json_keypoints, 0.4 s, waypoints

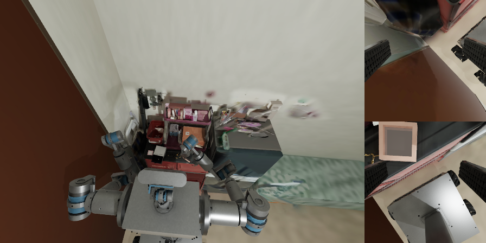R 407 -116 79, 24 -16 -96, -50 -87 2, 92. L 406 388 121, 27 -2 -96, -68 -71 -18, 93. Camera -123 -63 1204, 64 3 -77, 8 -100 3
{"right": {"points": [377.9, -97.0, 193.4, 434.8, -67.8, 77.4, 378.7, -164.7, 79.6]}, "left": {"points": [372.8, 390.3, 236.4, 367.6, 347.2, 111.1, 444.1, 428.0, 131.1]}}

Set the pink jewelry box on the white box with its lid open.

{"right": {"points": [375.1, -74.6, 190.4, 439.5, -50.3, 77.1, 377.5, -144.6, 77.8]}}
